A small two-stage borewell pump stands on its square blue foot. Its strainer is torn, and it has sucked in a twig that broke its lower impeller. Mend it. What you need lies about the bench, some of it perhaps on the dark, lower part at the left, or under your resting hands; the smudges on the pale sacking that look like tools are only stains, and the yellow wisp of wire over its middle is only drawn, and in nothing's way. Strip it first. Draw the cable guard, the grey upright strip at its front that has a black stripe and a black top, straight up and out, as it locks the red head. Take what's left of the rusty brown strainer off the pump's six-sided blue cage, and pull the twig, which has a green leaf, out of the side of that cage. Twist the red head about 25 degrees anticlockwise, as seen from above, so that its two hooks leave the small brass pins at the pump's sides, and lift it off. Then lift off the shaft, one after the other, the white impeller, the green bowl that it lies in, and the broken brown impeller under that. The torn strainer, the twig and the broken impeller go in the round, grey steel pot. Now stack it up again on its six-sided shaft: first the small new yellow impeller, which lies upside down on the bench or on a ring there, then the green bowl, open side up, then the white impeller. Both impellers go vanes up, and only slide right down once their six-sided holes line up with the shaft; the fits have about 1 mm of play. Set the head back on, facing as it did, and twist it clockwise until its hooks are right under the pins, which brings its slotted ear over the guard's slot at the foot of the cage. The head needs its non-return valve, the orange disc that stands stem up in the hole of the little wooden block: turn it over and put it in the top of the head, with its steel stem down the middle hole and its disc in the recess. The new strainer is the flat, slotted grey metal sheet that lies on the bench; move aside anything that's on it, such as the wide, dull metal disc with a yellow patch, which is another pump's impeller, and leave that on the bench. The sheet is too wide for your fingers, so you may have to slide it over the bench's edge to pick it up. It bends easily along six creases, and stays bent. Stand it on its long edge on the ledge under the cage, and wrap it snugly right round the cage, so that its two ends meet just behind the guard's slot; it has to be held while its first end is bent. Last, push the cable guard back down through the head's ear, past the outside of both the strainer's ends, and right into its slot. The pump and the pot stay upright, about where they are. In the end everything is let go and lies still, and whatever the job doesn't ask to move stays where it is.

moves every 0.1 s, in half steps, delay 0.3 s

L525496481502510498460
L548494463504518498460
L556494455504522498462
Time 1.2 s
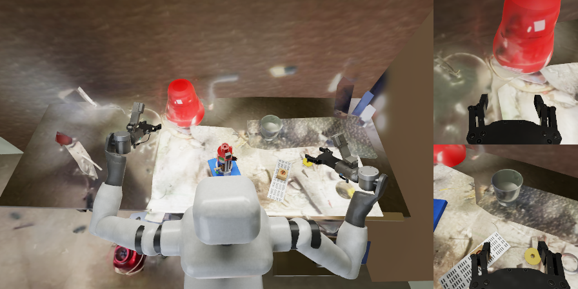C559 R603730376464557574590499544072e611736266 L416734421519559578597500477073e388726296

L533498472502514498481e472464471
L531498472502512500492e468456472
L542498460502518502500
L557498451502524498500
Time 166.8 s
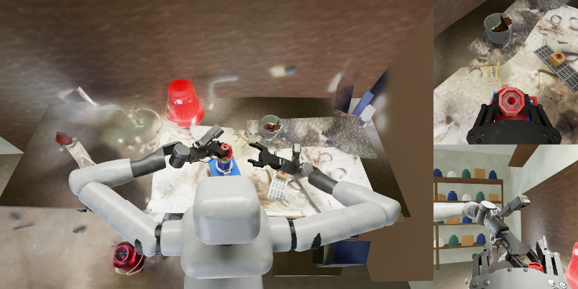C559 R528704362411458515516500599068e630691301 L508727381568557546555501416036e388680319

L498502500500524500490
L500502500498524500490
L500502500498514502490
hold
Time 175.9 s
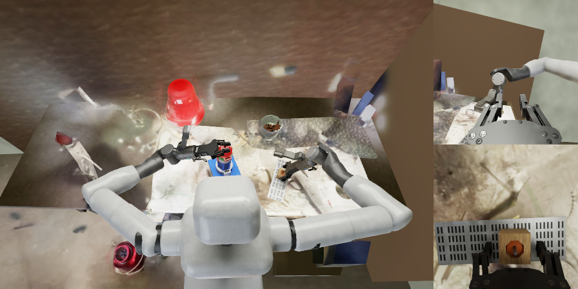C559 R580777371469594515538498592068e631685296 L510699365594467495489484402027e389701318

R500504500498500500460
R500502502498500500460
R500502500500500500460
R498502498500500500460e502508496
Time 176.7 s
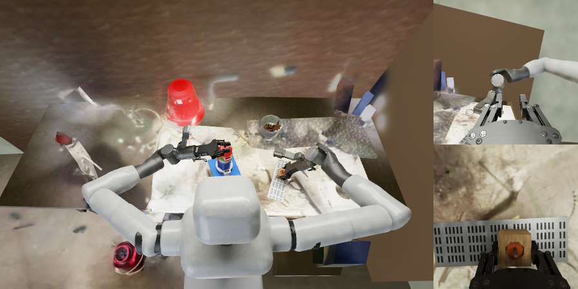C559 R580779371469594514538499592046e631685297 L510699365594467495489484402027e389701318

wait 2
R510496497
R522490495
R528486498
R528482502
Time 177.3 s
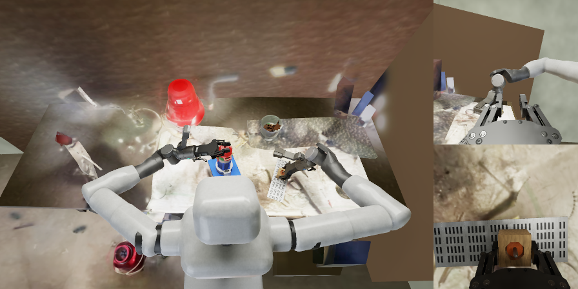C559 R580779371469594515538498592046e631686297 L510699365594467495489484402027e389701318

R526482503
R526482503
R518488503
R520492505
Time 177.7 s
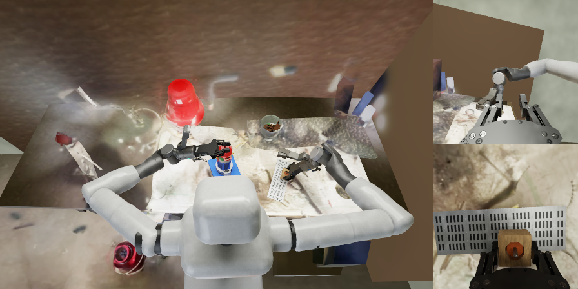C559 R585776370469594514538499592046e631686293 L510699365594467495489484402027e389701318

R526496503
R532498502
R530498500
R526496501
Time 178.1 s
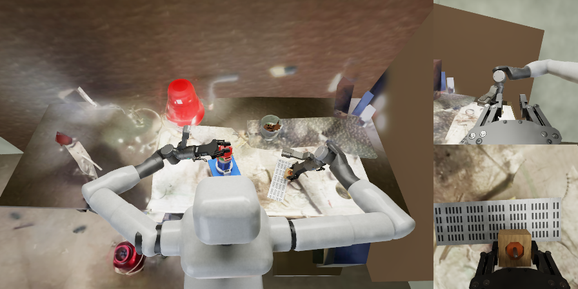C559 R589775369469594514538499593046e632687290 L510699365594467495489484402027e389701318

R524496501
R522496501
R522498503
R518498503
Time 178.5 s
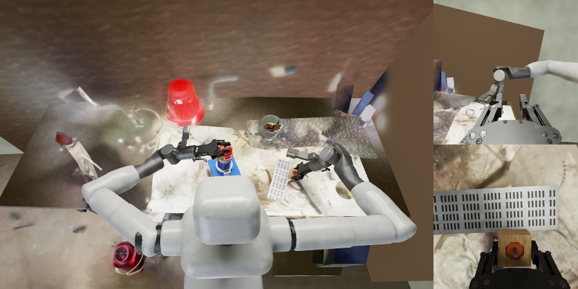C559 R594775369469594514538499592046e632688288 L510699365594467495489484402027e389701318

R516500501
R514502501
R514504501
R512504499
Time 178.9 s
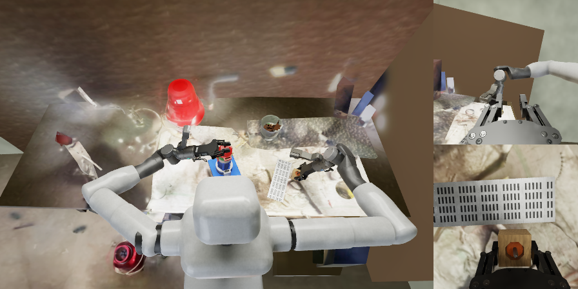C559 R597775369469594514538499592046e632688287 L510699365594467495489484402027e389701318

R510504499
R510504499
R510504499
R510504499
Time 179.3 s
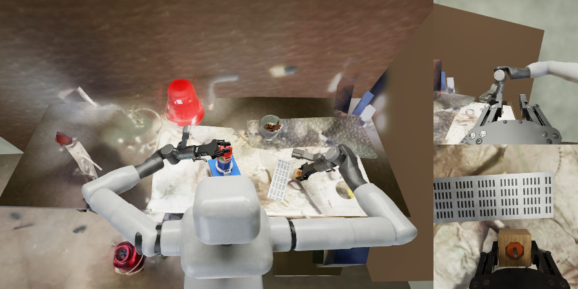C559 R600776369469594514538498592046e632688287 L510699365594467495489484402027e389701318

R510504499
R508504500
R506506500
R504508500
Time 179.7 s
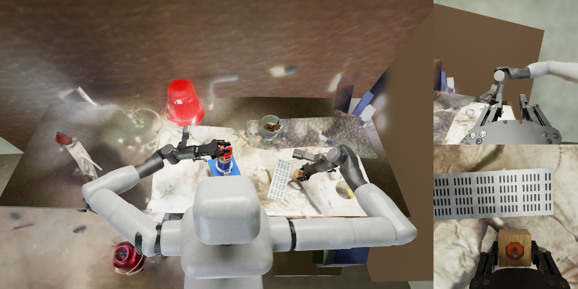C559 R601777369469594514538498592046e632688287 L510699365594467495489484402027e389701318

R504508502
R502506502
R502506502
R502506502
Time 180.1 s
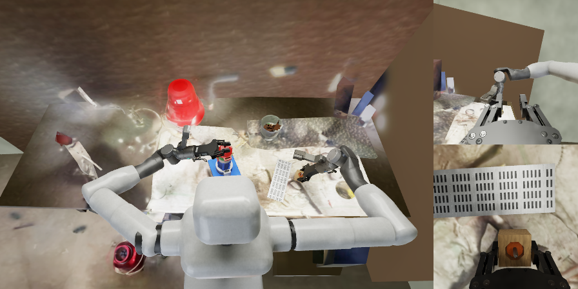C559 R602778368469594514538499592046e632688287 L510699365594467495489484402027e389701318

R500502504500500500514
R500500504500500500511
R500500502500500500509
hold
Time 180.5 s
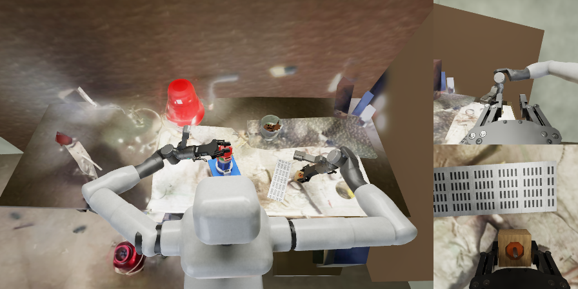C559 R603779368469594514538499592046e632688287 L510699365594467495489484402027e389701318

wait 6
R500488500
R500478500
R500470500
R498470498
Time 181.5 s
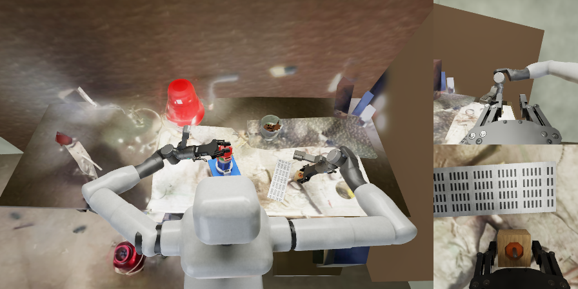C559 R602779368469594514538499592055e632688287 L510699365594467495489484402027e389701318

R498480500500500502460
R498492500500500502460
R500498500500500500460
R500498500500500500477
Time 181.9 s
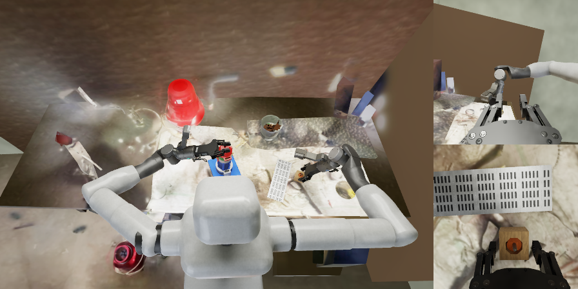C559 R603775368469594514538499592055e632689285 L510699365594467495489484402027e389701318

R500498500500500500491
hold
hold
hold
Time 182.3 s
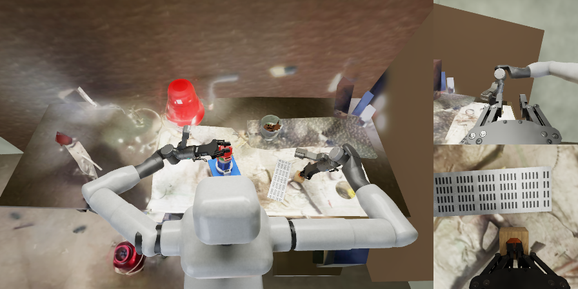C559 R602774368469594514538499592005e632689285 L510699365594467495489484402027e389701318

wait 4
R500490500
R500482500
R500472502
R500466500
R500442502
R498420502
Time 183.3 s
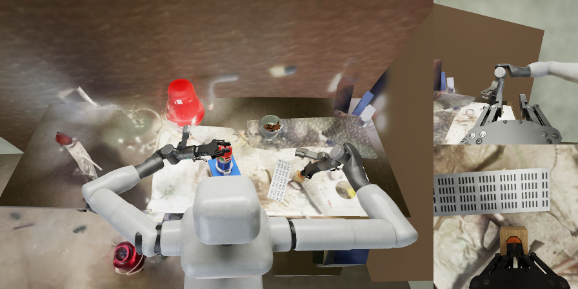C559 R602772368469594514538499592005e632689285 L510699365594467495489484402027e389701318

R498446506
R498482506
hold
hold
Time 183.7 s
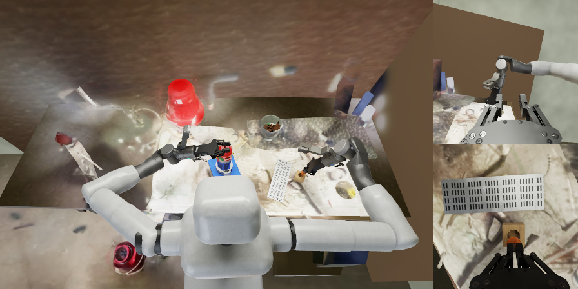C559 R602760368469594513538500592005e632689283 L510699365594467495489484402027e389701318

R492502498500498502496e500500500
R470502496500490508496e500498502
R437500491501480518496e500496508
R407500485502472528496e499494516
R383496478504466536496e499494520
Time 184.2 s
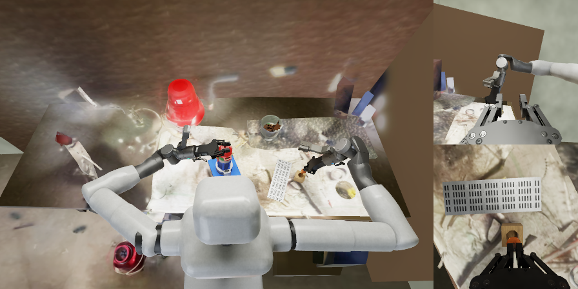C559 R601759368467593514537500593005e632689283 L510699365594467495489484402027e389701318

R362486469504464544496e499494524
R346470462505464554496e498498530
R340454459505466564496e496504534
R342436459504472570496e496514536
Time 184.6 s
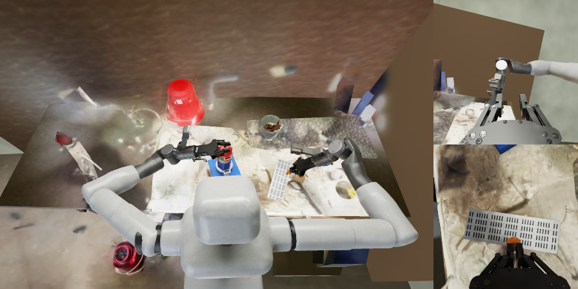C559 R580757365444583507516503599005e632688286 L510699365594467495489484402027e389701318

R354418462504480576496e494522534
R372400471504488580496e494526530
R397392484502498578496e494530528
R424390498498508576496e493532522
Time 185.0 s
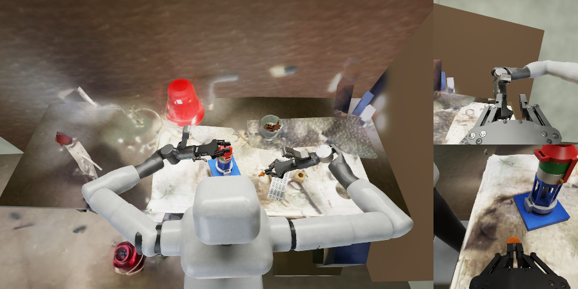C559 R551747358415553495495500600005e632688291 L510699365594467495489484402027e389701318

R455394510496514572496e493534518
R479408519493518564496e493534514
R497426526493520556496e492532508
R508446528492520544496e494528506
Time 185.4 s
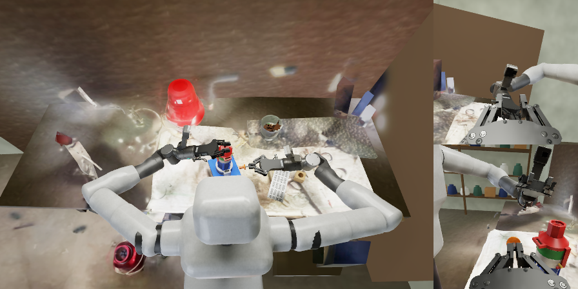C559 R528720356401490496497493600005e630695297 L510699365594467495489484402027e389701318

R511464525494518532496e496520502
R509480516495510518496e498512502
R502494506496504508496e498506500
hold
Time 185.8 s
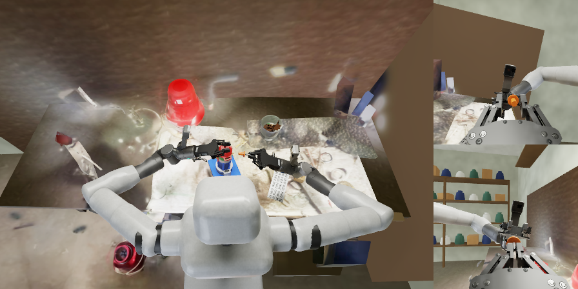C559 R527706361410457509511497599005e629700299 L510699365594467495489484402027e389701318

hold
hold
hold
hold
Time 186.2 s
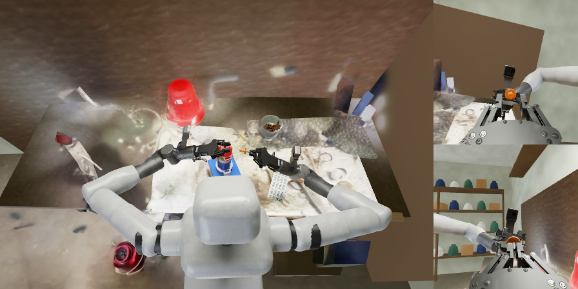C559 R528704362414450514516500599005e629702299 L510699365594467495489484402027e389702318

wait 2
L522504497
L540508494
L544508490
L532506490
L526506493500502498500
L522506495
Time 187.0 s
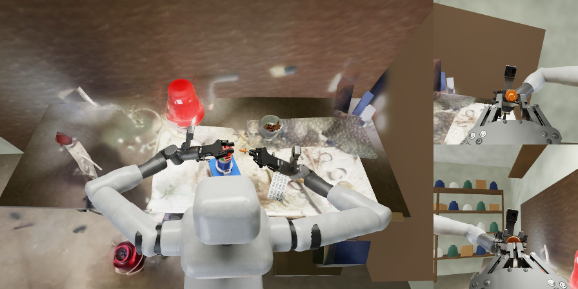C559 R528704362415450514516500599005e629702299 L514700365594467495489484402027e390702320

L520506497
L514504497
L512504497
L512504499
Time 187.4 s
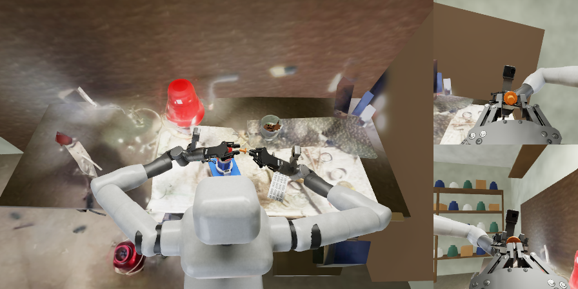C559 R528704362415450514516500599005e629702299 L521701364594466494488484402027e394704323

L514504497
L512504497
L508504498498500500474
L502502500498500500474
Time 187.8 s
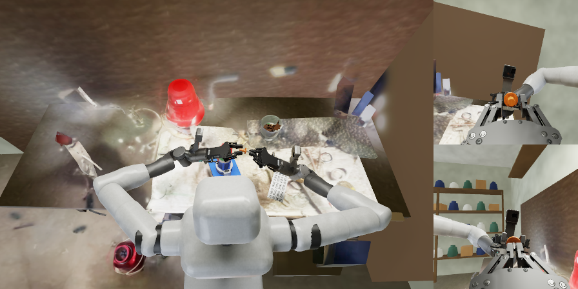C559 R528704362415450514516500599005e629702299 L523701363594466494488484402027e395705325

L500502500500500500486
L500502500500500500490
L500502500500500500490
L500502500500500500490
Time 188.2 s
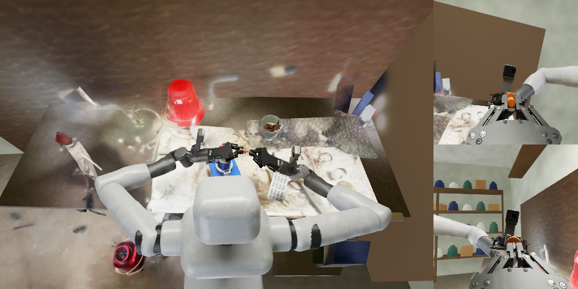C559 R528704363415450514516501599005e629702299 L525701363594466495488483402011e396705325

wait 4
R500500498500500500516
R500500498500500500516
R500500500500500500512
hold
hold
hold
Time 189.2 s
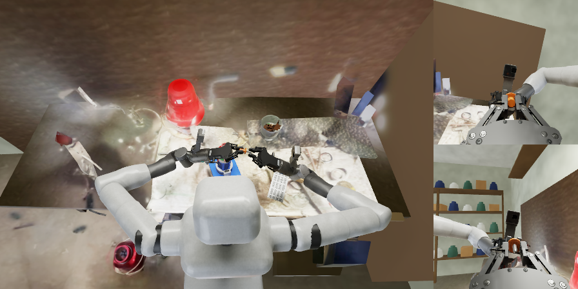C559 R528704362415449514516501599018e629702299 L524702363594466495488483402011e396705325

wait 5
L470496508500500504490
L443494515500500508490
L447492517502496506490
L473498514503498518490
L488504509504500530490
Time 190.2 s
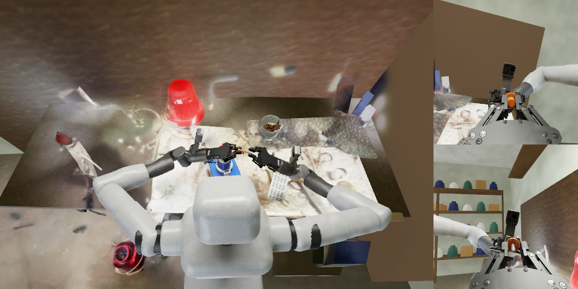C559 R528704362415450514516500599019e629702299 L521702364595468494488483402011e394704324

L489502515508498536490
L489504515506498536490
L491504517506498536490
L491506515508498536490
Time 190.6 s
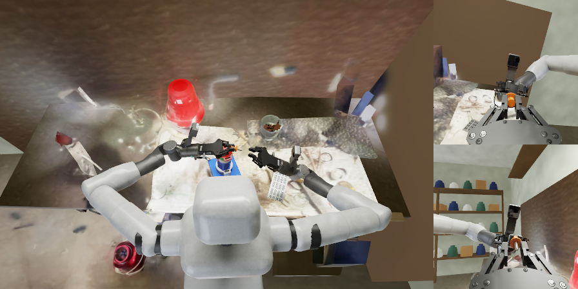C559 R528704362415450514516500599019e629702299 L516702366598481495491483402011e390698320

L491504515508500536490e500474500
L491506517506500536490e504474506
L493502518506498534490
L493502518506498536490
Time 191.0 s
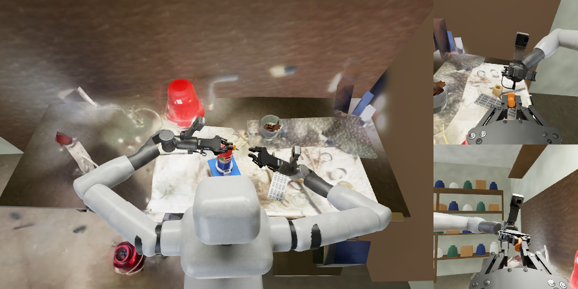C559 R528704362415450514516501599019e629702299 L514705369599512495497485401011e388689319

L493504516506500536490
L493504516508500536490
L493506516506500536490
L493504516506500536490
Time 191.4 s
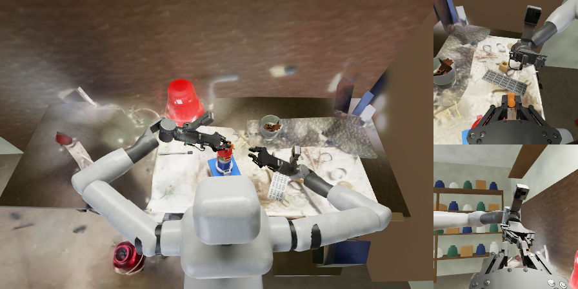C559 R528704362415450514516501599019e629702299 L512708372593538496501488401011e390683321

L493504516506498536490
L493504516506498536490
L493504514506500534490
L493504514506500530490e537468520
